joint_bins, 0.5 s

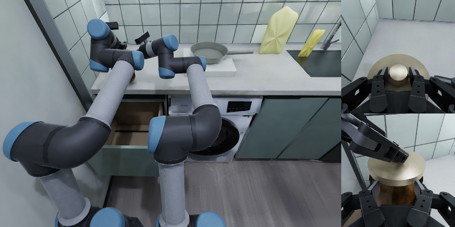R joints -175 -61 59 -133 -37 -39, 744 202 1025, 34 83 -43, 92 -38 -1, 60. L joints -189 -75 68 -131 -79 -9, 764 267 1061, 76 8 -65, 10 -99 0, 37. Camera -126 -66 1496, 68 4 -73, 4 -100 -2

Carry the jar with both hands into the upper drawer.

128 120 135 146 134 108 179 123 115 143 132 142 115 0
